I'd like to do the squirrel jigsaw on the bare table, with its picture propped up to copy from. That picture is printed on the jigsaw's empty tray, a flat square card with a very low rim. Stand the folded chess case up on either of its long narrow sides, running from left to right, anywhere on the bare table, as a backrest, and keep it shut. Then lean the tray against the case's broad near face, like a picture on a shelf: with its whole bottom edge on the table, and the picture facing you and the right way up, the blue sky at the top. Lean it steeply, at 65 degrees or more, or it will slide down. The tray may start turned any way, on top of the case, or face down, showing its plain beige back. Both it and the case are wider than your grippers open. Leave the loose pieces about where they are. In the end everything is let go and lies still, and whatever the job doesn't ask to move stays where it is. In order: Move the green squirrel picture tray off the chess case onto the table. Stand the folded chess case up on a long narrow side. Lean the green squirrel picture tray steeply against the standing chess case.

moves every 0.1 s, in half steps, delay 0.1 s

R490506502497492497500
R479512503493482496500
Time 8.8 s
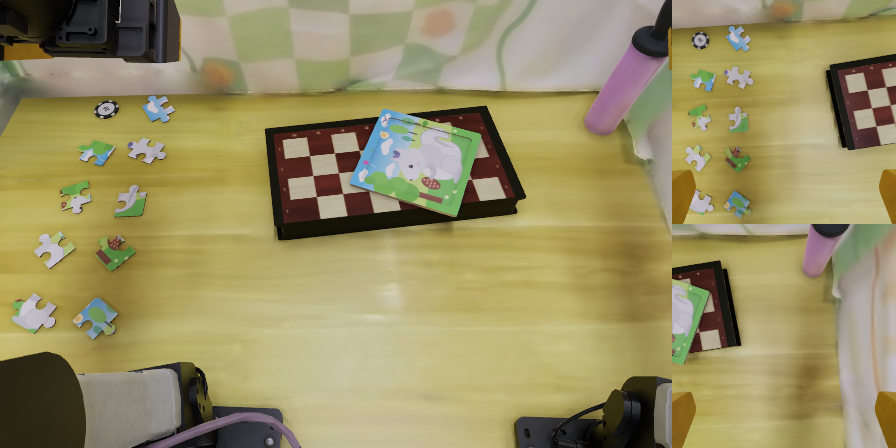C559 R586569328503588548600498497094 L449567332500587550600502497094

R456528505488470493500
R437542510485462490500
R442540506486468491500
R445542509489472491500
R443544512491472489500
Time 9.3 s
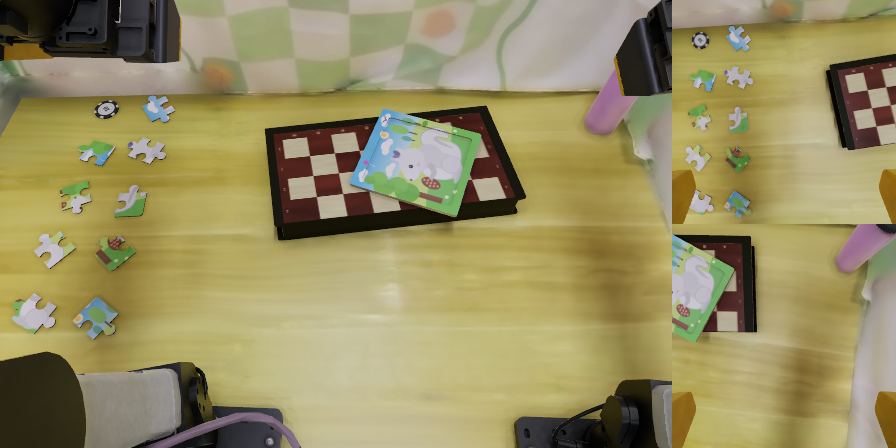C559 R576575329497591541599497515094 L449567332500587550600502497094

R433550512488470490500
R451538509491478492500
R453538510492480491500
R447540510492478491500
R433550512491474489500
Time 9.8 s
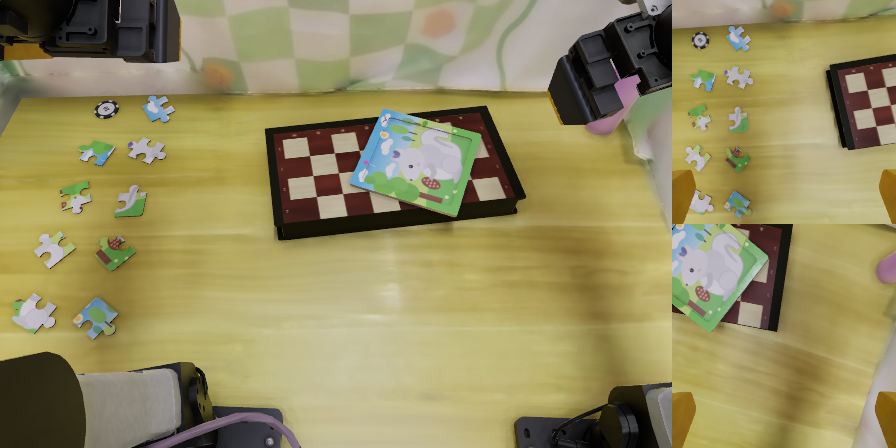C559 R564583331494593535594494533094 L449567332500587550600502497094

R451542509491480492500
R452542507491480492489
R445544509492478491489
R431552510491472489494
R450544507489480491500
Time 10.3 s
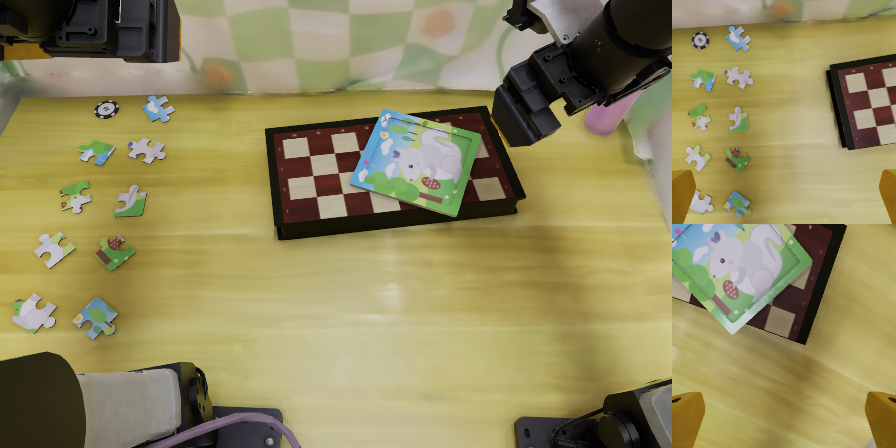C559 R551591332492596528587493549084 L449567332500587550600502497094

R452544507491480492489
R447544510492476491489
R434552510491470489494
R450544507492476491500
R450540510495476493489
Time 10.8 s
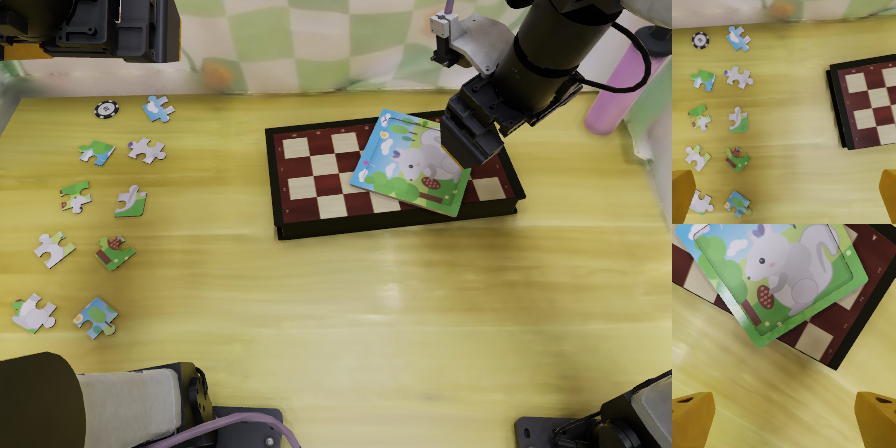C559 R539601334493598519578494562073 L449567332500587550600502497094

R446540512495474493489
R434552513491470492494
R447538513495476493500
R446532517498474496489
R442532519497470497489
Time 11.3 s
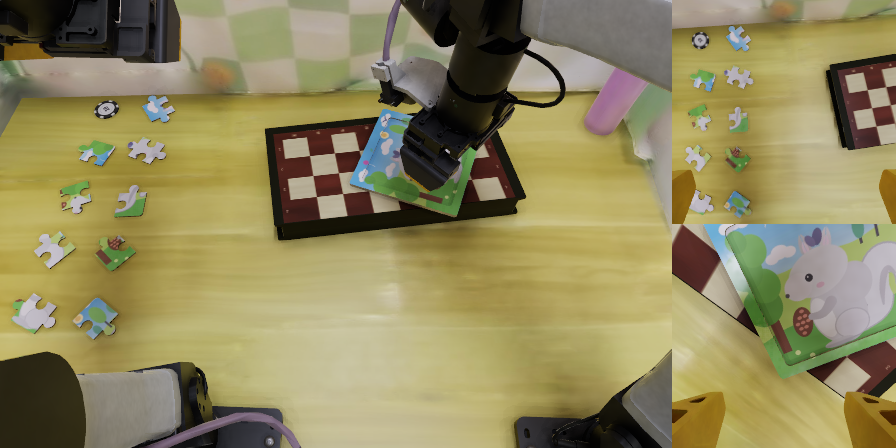C559 R530612334496599510567495574059 L449567332500587550600502497094

R439538519495468496494
R446548515491460492488
R453544513490456494489
R464528512494464498495
R474518507494468498500
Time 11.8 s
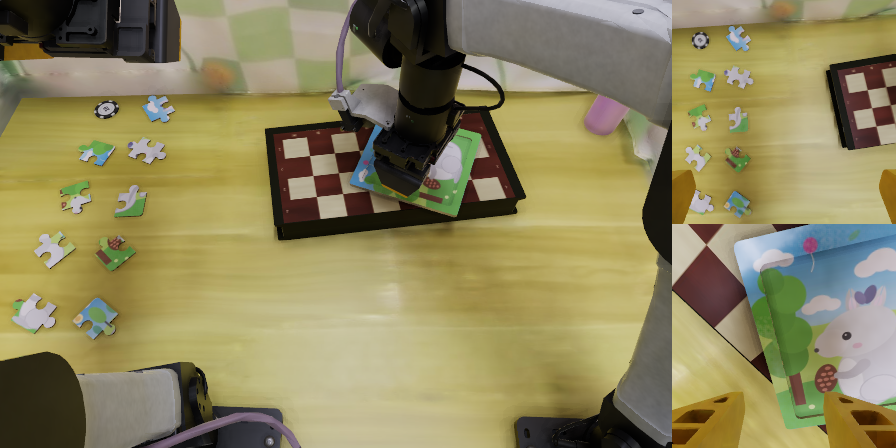C559 R521622337500600503551498586040 L449567332500587550600502497094

R479512503493468499500
R481518505497474500500
R483526501497482500500
R487520497499490502500
R490526494497492500500
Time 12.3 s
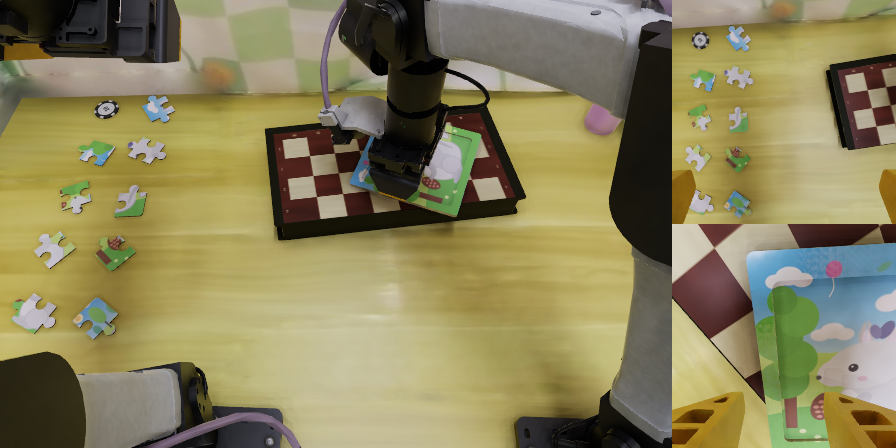C559 R520625338501600501539499592040 L449567332500587550600502497094

R492530491494494500500
R492530491494494500500
R492530491494496500500
R492530491494496500500
R492530491494496500500
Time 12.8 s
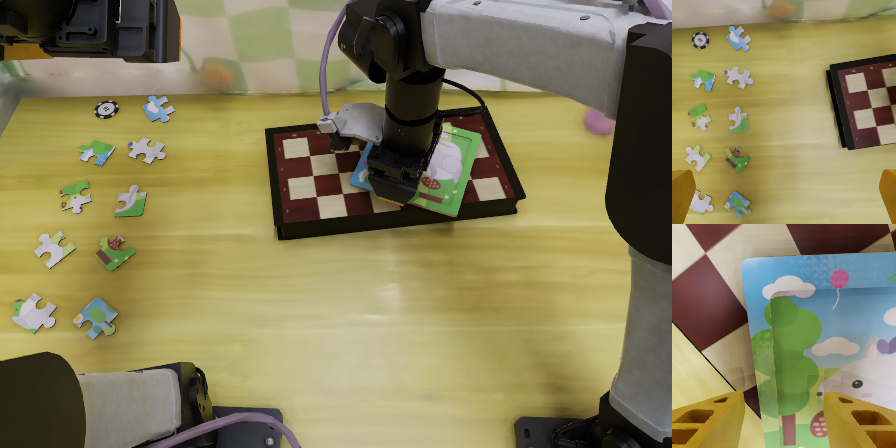C559 R520628338501600501538499592040 L449567332500587550600502497094

R492528491494496500500
R493524489494496500500
R493518489
R492514491
R492512491
